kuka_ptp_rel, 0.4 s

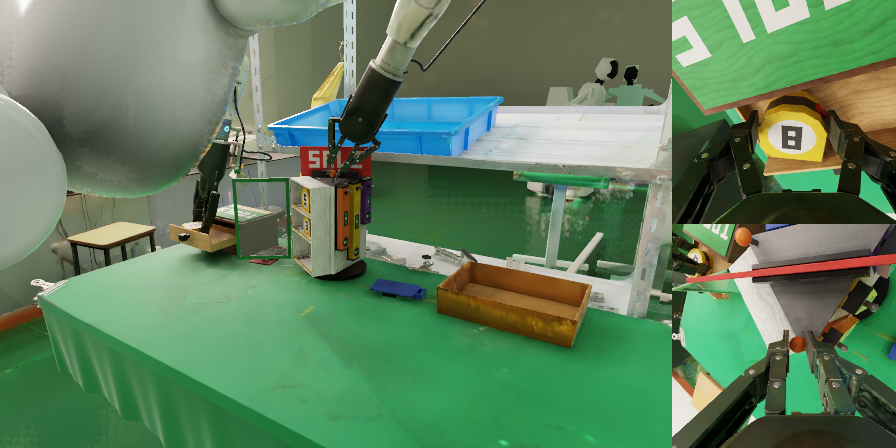R joints 141 -56 -108 79 -49 -64 104, 400 -32 254, 4 51 -86, 38 -80 -46, 16. L joints -128 64 129 -56 73 77 -89, 378 366 73, -14 21 -97, -44 -89 -13, 64. Camera -435 -534 422, 82 49 -28, 51 -86 0

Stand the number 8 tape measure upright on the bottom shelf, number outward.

R: GRIP(14.9)
L: PTP_REL {A1 -1.35, A2 0.10, A3 0.01, A4 0.44, A5 -0.67, A6 1.36, A7 0.70}
L: GRIP(49.8)
